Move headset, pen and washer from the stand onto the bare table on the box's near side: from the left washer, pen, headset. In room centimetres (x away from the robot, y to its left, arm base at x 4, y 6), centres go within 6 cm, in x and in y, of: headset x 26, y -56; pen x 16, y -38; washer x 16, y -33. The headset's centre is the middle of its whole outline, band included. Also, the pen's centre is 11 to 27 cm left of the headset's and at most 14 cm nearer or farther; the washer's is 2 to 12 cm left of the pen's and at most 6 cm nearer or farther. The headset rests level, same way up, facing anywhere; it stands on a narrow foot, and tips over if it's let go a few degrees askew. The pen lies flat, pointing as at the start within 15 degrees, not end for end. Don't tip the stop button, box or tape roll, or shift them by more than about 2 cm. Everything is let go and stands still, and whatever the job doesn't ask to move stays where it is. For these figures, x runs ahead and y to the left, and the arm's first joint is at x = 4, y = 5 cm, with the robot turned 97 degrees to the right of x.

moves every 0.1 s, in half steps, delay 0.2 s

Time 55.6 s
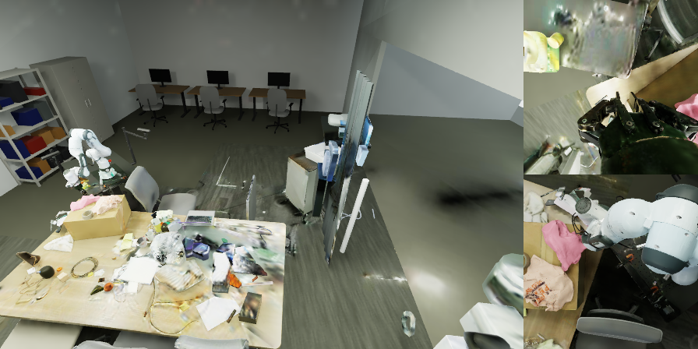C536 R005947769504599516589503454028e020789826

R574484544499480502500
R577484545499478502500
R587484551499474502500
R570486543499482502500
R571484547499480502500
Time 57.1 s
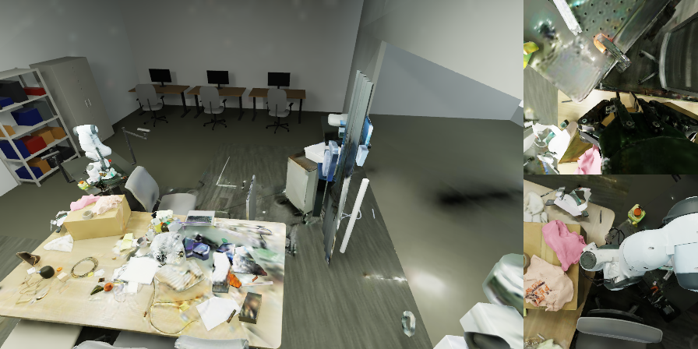C536 R045945787494598517600505503028e026785840

R545472566492464508500
R533476557494472508500
R537474565492470508500
R538472568492464508500
R527476559492472508500
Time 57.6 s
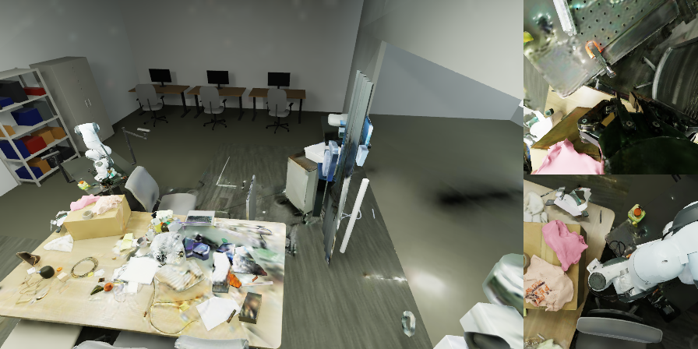C536 R058942797489599511596508527028e027783847

R529472567492468508500
R530470571491464511500e460494559
R520472559493472510500e462494550
R524470564490468509500
R525468566490466509500
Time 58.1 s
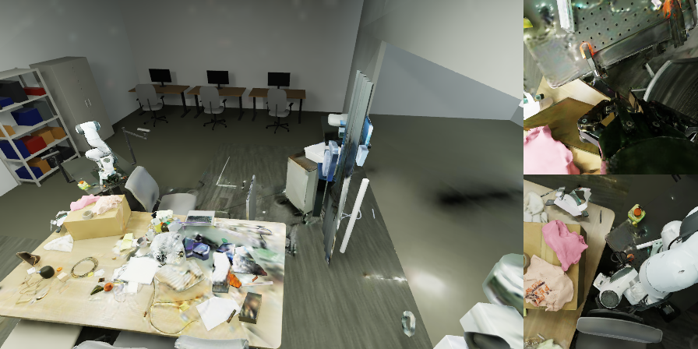C536 R067940805485599505588511546028e026783853

R515474554490472509500
R519472561488468510500
R524470564488464510500
R514474552488472510500
R518472557488468510500
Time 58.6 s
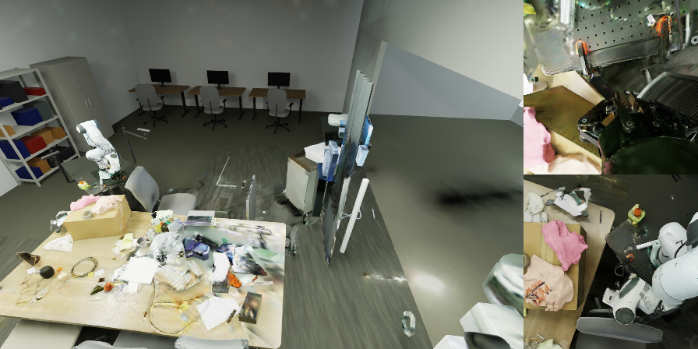C536 R076936817482598497574515566028e023782859

R522470558486464510500
R515474546488470508500
R518476551486466508500
R521478554484462509500
R523486562484456511500
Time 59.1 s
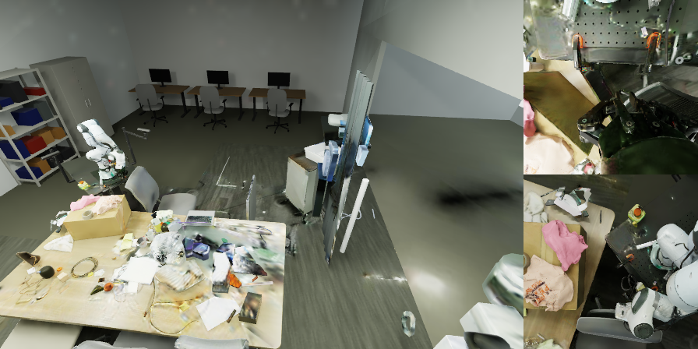C536 R083933828481598489557519580028e021782863

R523492566486452510500
R518502564491452507500
R511512561495450505500
R506524560502448506500
R503534562505446503500
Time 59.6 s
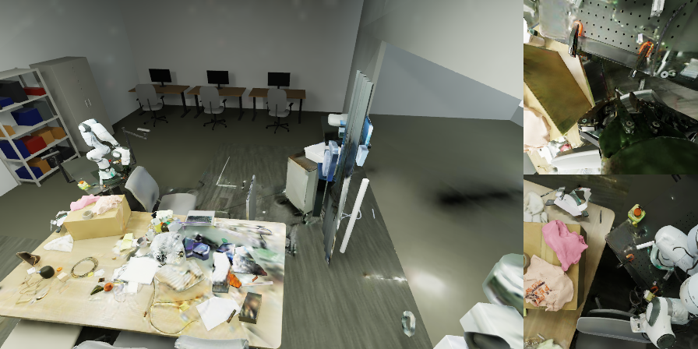C536 R089933841484597480530525592028e022782865

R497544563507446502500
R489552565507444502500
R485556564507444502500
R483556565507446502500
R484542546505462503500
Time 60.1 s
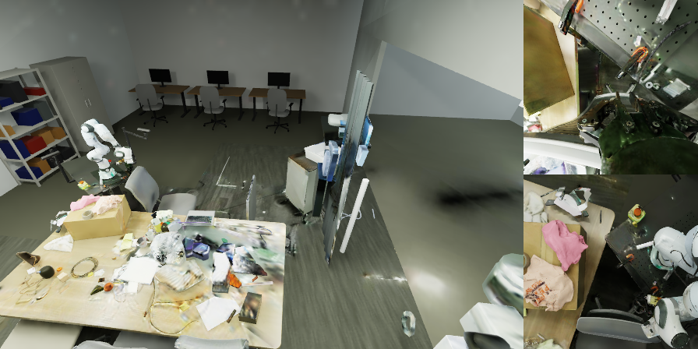C536 R091939852490597479501521598028e026782864

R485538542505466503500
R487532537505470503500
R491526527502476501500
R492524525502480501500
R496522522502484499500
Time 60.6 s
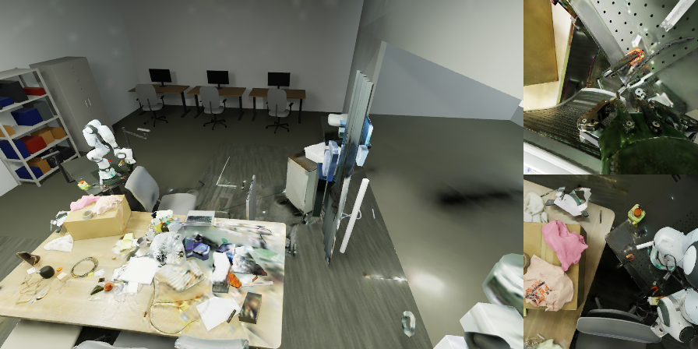C536 R089947862493598482473516595028e036784861

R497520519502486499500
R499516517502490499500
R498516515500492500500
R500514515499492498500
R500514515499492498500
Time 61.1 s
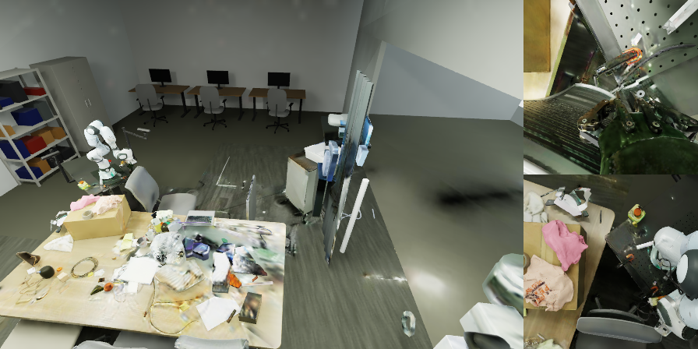C536 R088949865494598483464514592028e041785859

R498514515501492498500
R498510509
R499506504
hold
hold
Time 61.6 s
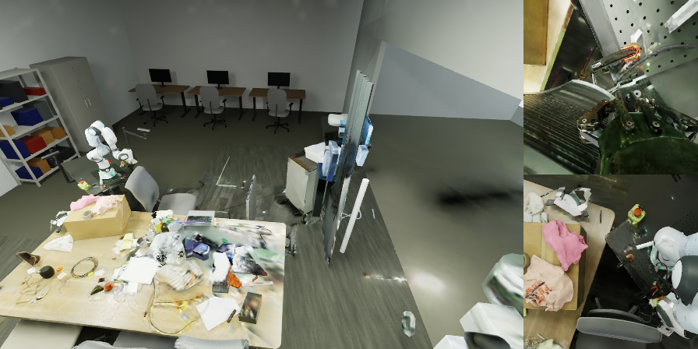C536 R088952868496599484458513590028e045786858

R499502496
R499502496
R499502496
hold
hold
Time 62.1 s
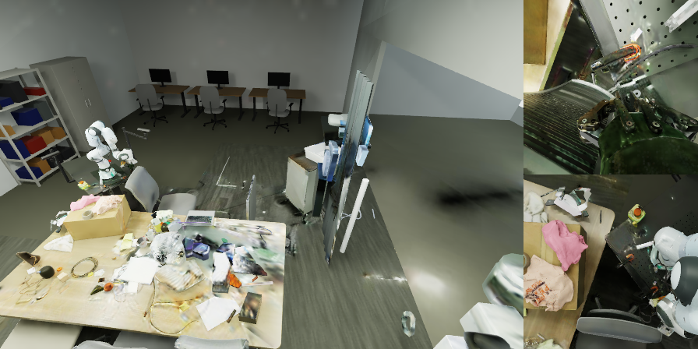C536 R088952868496599483458513590028e045786857

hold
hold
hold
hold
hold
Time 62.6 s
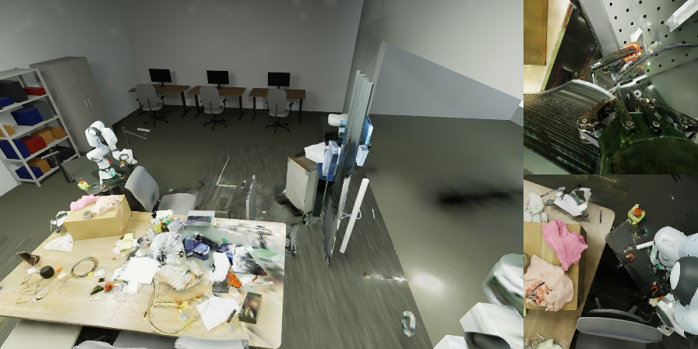C536 R088952868496598483459514590028e045786857

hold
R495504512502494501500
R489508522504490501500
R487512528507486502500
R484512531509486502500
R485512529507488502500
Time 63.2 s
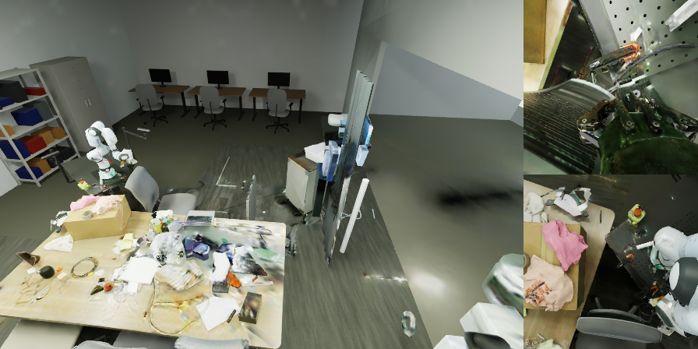C536 R088953870497599485456512589028e046787856

R488510524504490501500
R489510522504490501500
R491510521504490501500
R496506516502494501500
R497506513504490501500
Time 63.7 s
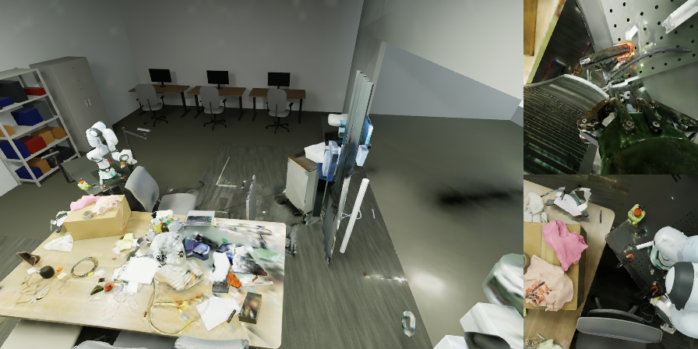C536 R086955874497599489450508586028e049788855

R501504512506486500500
R501504510508480500500
R500504508511478501500
R502504506511476501500
R501506504511476503500
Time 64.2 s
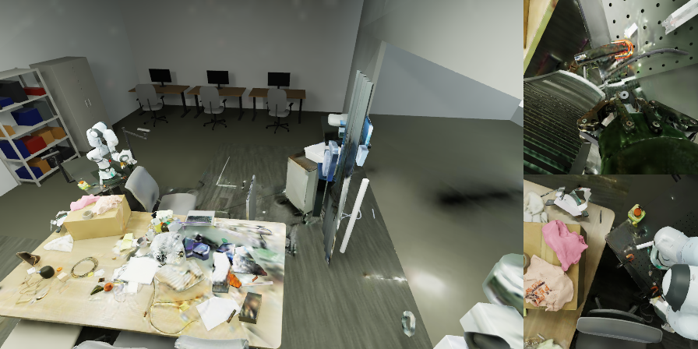C536 R085956876498600493444505583028e051789854

R500504500509480502500
R501504498506486500500
R501502498502490501500
R504500499502494499500
hold
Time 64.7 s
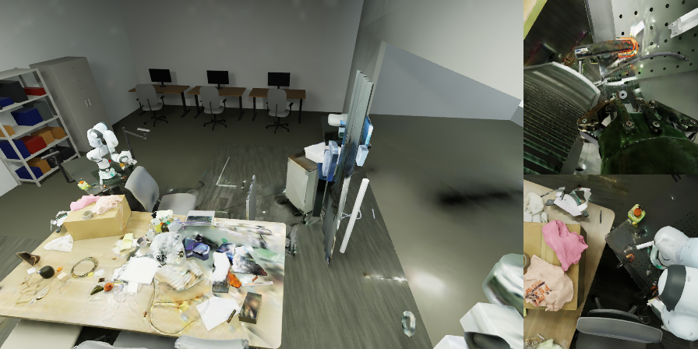C536 R085956876497600497438501578028e053789852

hold
hold
hold
R501502498
R501504498
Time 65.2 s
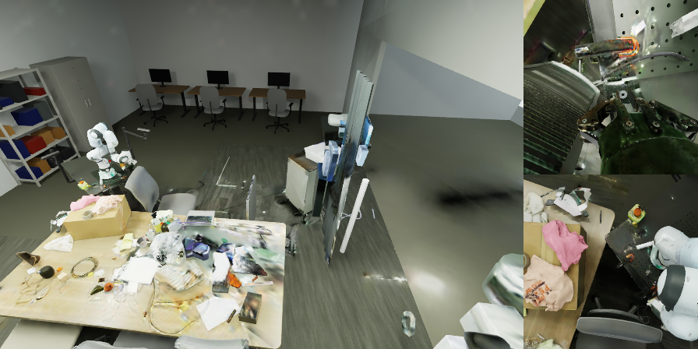C536 R085956877498600498437500578028e053790851

R499504498
hold
hold
R501502504
R501502504
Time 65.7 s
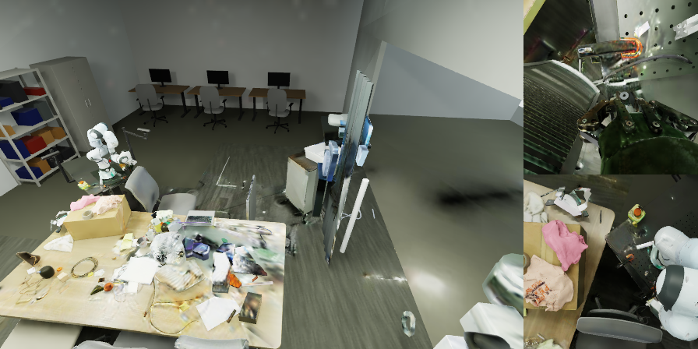C536 R085957876498600498435500576028e054790851

R501504504
R501504504
R501504504
R502504506
R502504506
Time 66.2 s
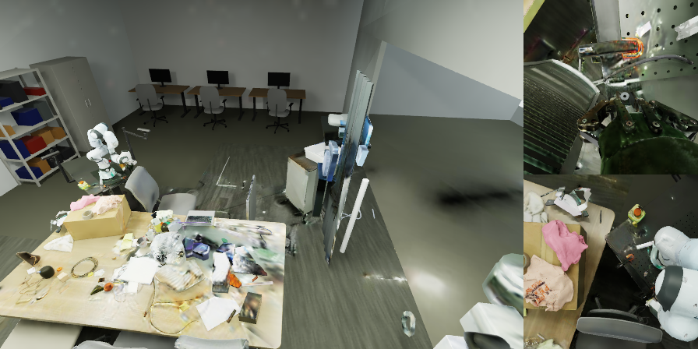C536 R085957875498600498435500576028e055790850

R500502506
R500504506
R500504506
R500506506
R500506506
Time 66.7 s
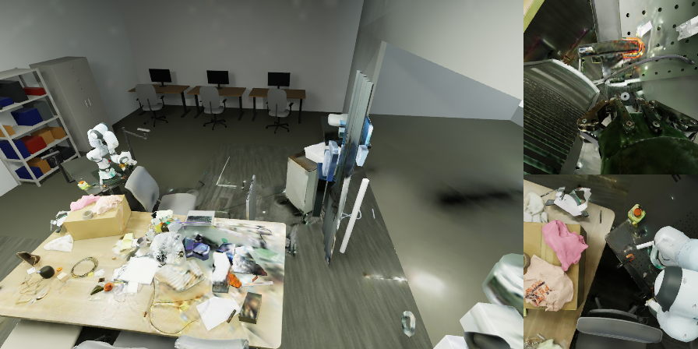C536 R085957875498600498435500576028e055791850

R500508506
R500508506
R500500500500500500500
hold
hold
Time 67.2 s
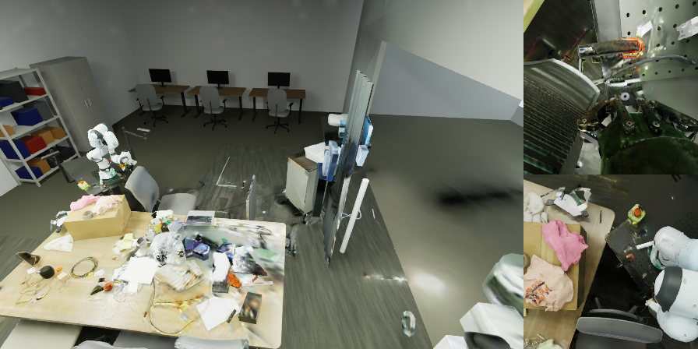C536 R085957875499600498435500576028e055791850

hold
hold
R500502500
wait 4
R500502500500500500471
R498502501500500500471
R497502503500498500475
R493502506501498502481
R493502506501500502481
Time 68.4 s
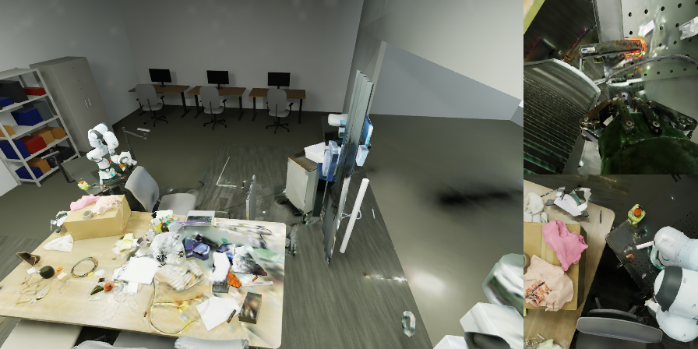C536 R086957875499600498435501576019e055791850

R493502506501500502481
R493502506
R493502506
R493502506
R493502506
R493502506
R493502506
R493502506
R493502506
R493502506
R493502504
R493502504
R493502504
R493500504
R493498504
R493494504
R493490504
R494488502497500503490
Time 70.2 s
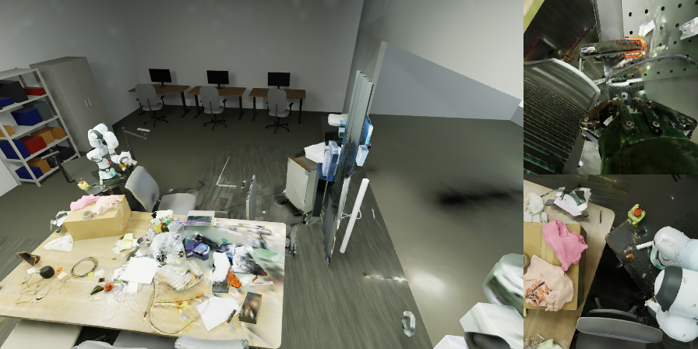C536 R086957875499600499435500576019e055791850

R500500500500500500490
R500500500
R500500494
R502500493
R502500493
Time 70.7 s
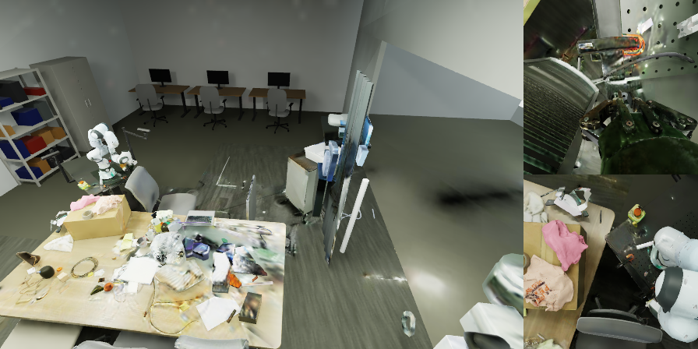C536 R086957876498600499434499575019e055791851

R502500493
R502496493
R502492493
R504488493
R504484491
R506480486496502501490
R507476479492502500490
R509472466486502502490
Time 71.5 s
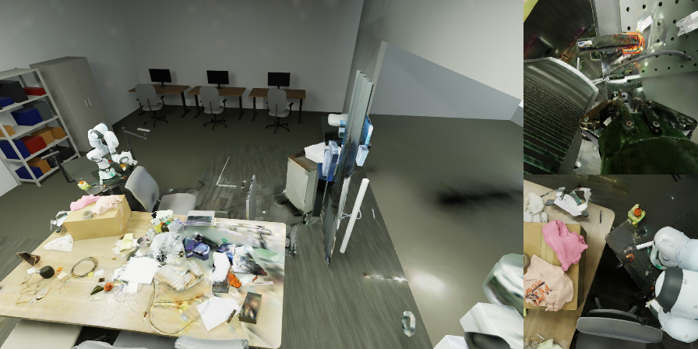C536 R087957877497600500434498575019e055790851

R510468454480502503490
R510464445476506505490
R508460440474510503490
R505458436478516502490
R503458437480520502490
